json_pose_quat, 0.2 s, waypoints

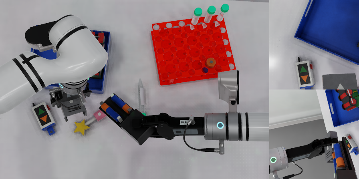R 292 19 197, 3 96 -27, -25 -25 -93, 31. L 368 184 139, -3 20 -98, 33 -92 -20, 51. Camera 172 31 932, 27 0 -96, 0 -100 0
{"right": {"position": [0.292, 0.019, 0.197], "rotation": [0.601, -0.789, 0.111, 0.065], "gripper": 0.031}, "left": {"position": [0.368, 0.184, 0.139], "rotation": [0.102, -0.980, -0.168, -0.003], "gripper": 0.051}}

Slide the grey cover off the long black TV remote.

{"right": {"rotation": [0.600, -0.789, 0.112, 0.065], "gripper": 0.000}, "left": {"position": [0.317, 0.184, 0.120], "rotation": [0.091, -0.995, 0.035, -0.012], "gripper": 0.010}}
